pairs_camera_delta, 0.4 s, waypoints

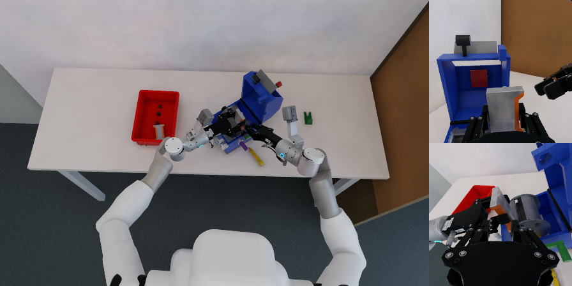R 130 -57 1136, -62 -46 63, 77 -22 60, 29. L 90 -89 1183, 88 -44 21, 48 78 -40, 41. Camera 1267, 1 -40 -92

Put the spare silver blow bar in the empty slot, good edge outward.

R: position x=-18 y=-29 z=-2 rotation rx=+11.0 ry=+19.4 rz=-13.9 grip=-1 | L: position x=-11 y=-17 z=+8 rotation rx=+36.3 ry=-20.3 rz=+7.3 grip=-41
